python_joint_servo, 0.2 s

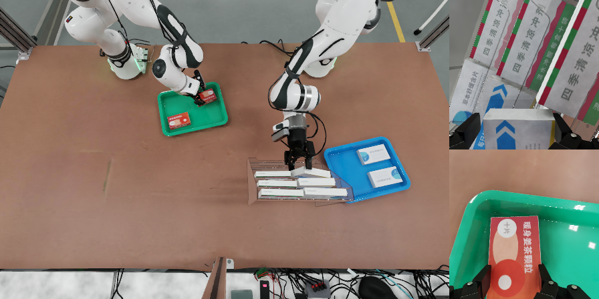R joints 49 16 15 -145 76 165 -124, 193 -110 26, -16 38 -91, 92 39 1, 60. L joints -32 21 3 -134 150 111 -103, 646 302 222, 100 -1 1, 0 -39 -92, 88. Camera 848 28 1052, -34 -1 -94, 0 100 -1
right.servo_j([0.847, 0.283, 0.260, -2.529, 1.332, 2.888, -2.166])
right.gripper.move(0.060)
left.servo_j([-0.560, 0.366, 0.054, -2.345, 2.614, 1.934, -1.794])
left.gripper.move(0.088)

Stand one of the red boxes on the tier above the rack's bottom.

right.servo_j([0.868, 0.128, 0.236, -2.592, 1.107, 2.849, -1.930])
right.gripper.move(0.020)
left.servo_j([-0.578, 0.305, 0.043, -2.449, 2.596, 1.892, -1.801])
